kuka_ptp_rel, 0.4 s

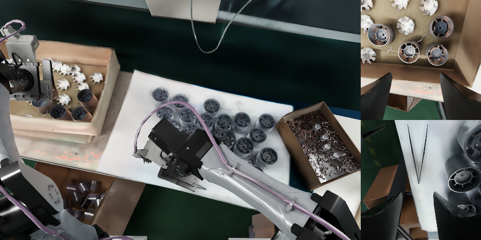R joints 50 96 74 -59 -4 -20, 196 0 100, 5 16 -99, 94 -34 -1, 43. L joints 28 107 102 -54 16 24, 404 412 193, 57 0 -82, 1 -100 0, 66. Camera 49 25 814, 41 1 -91, 2 -100 0

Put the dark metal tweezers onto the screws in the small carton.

R: PTP_REL {A1 0.30, A2 3.42, A3 -7.90, A4 9.37, A5 -0.14, A6 -1.02}
R: GRIP(43.7)
L: GRIP(66.2)
